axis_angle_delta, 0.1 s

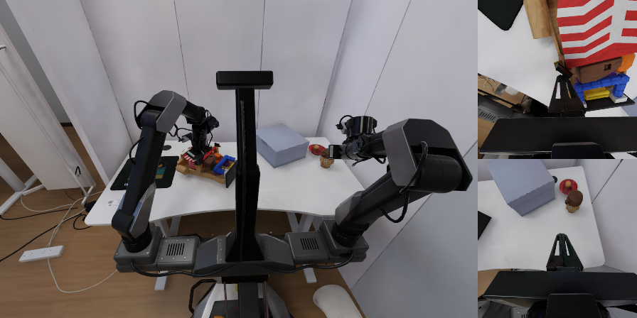R 247 -366 221, 76 -8 -64, -12 -99 -1, 0. L 352 181 106, 10 12 -99, 75 -66 0, 0. Camera -367 25 673, 79 -2 -61, -3 -100 0

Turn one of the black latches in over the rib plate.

right position: 0.0 0.0 0.0; rotation: -0.07 0.88 0.46 0.1
left position: 1.2 -0.1 0.0; rotation: -0.50 -0.87 -0.03 0.5
